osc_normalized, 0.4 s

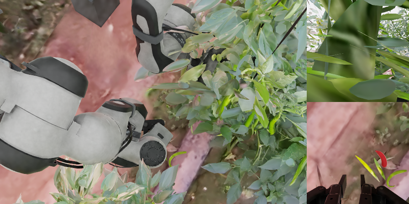R 447 -127 94, -17 7 -98, 77 63 -9, 29. L 661 145 490, 99 4 11, 8 -91 -41, 9. Camera 566 -231 1431, -13 19 -97, 82 57 0

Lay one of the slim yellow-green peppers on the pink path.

[0.074, 0.087, -0.157, 0.032, 0.082, 0.502, 0.34, -0.002, 0.000, -0.001, -0.004, 0.000, 0.001, 1.00]
